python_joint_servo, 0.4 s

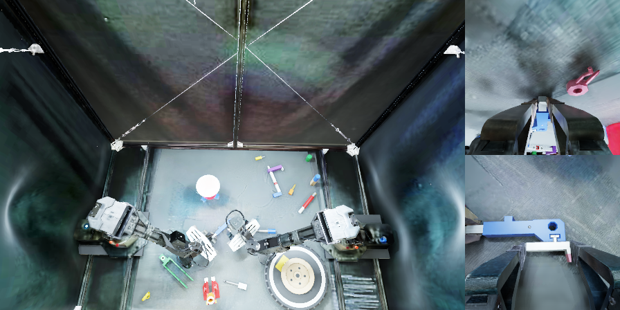R joints 11 24 24 -73 39 118, 33 5 14, 51 49 -71, 69 -73 0, 50. L joints -17 12 39 52 34 75, -10 90 13, 35 -37 -86, 72 70 0, 9. Camera -213 27 1238, 44 -1 -90, 1 -100 2
right.servo_j([0.188, 0.416, 0.420, -1.281, 0.683, 2.056])
right.gripper.move(0.050)
left.servo_j([-0.297, 0.213, 0.681, 0.913, 0.599, 1.316])
left.gripper.move(0.009)

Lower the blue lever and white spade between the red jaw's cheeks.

right.servo_j([0.186, 0.418, 0.420, -1.284, 0.678, 2.061])
right.gripper.move(0.064)
left.gripper.move(0.000)
